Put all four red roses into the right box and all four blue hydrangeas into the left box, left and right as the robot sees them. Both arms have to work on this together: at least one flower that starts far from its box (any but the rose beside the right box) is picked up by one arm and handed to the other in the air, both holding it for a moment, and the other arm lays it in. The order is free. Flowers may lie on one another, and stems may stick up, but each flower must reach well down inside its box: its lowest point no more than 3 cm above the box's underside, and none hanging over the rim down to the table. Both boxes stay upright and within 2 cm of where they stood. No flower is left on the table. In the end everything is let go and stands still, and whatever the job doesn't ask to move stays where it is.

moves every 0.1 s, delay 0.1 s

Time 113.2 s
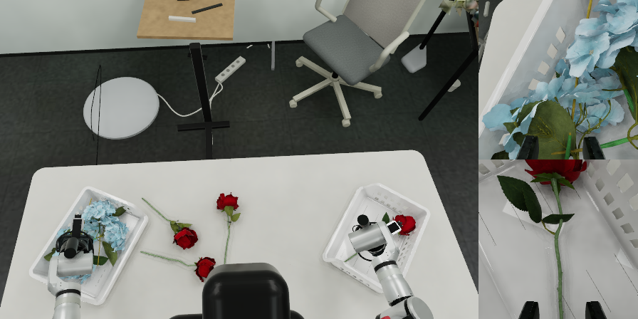C563 R627827326538591515545495411036e606747256 L344826333465576555593536509035e389753243

L499496499
L500500498
hold
hold
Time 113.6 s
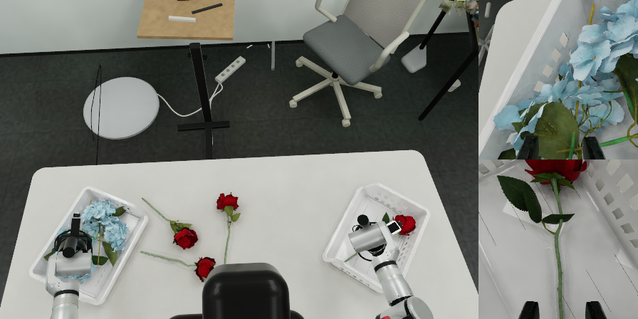C563 R627827326538591515545495411036e606747256 L344824333465576555593536509035e388752242

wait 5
R494502502e498501502
R478509510500496503500e494505507
R453517520501491506500e489509513
R428523528502487509500e483513519
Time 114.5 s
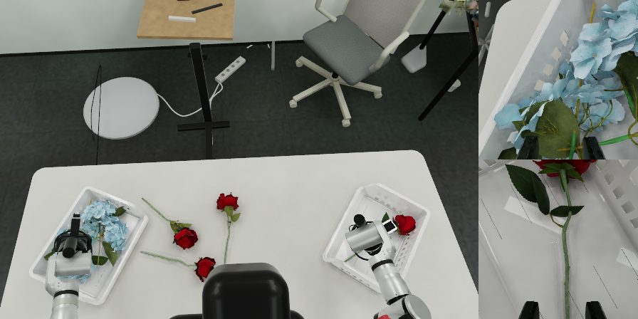C563 R621829328536592516549496413036e604749258 L344824332465576555593536509035e388752242

R407524534503483510500e477514525
R389522536504479511500e472514529
R376516534505476512500e468512532
R368509527505474512500e464509534
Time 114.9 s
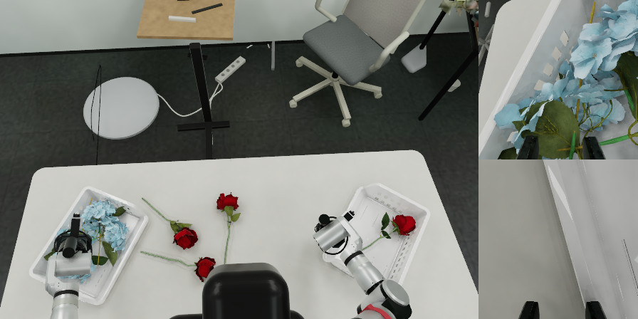C563 R583839339517595526569507428036e594754267 L344824332465576555593536509035e388752242

R366502519505472511500e461506535
R370497509505472510500e460502534
R380492500505473508500e461498532
R395490492505474506500e463495528
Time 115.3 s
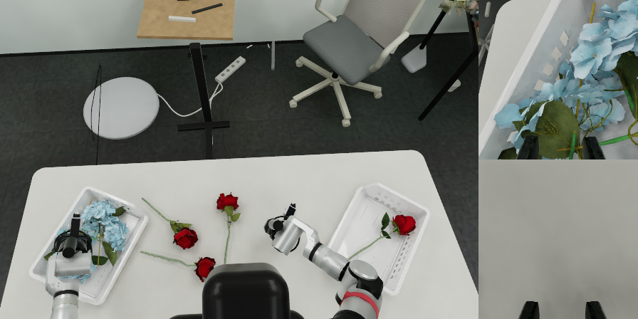C563 R531840342491594533589522460036e579756280 L344824332465576555593536509035e388752242

R411490488505476504500e466493524
R430492486504480503500e471493519
R450493487503485502500e478494513
R472496492502491501500e487496508
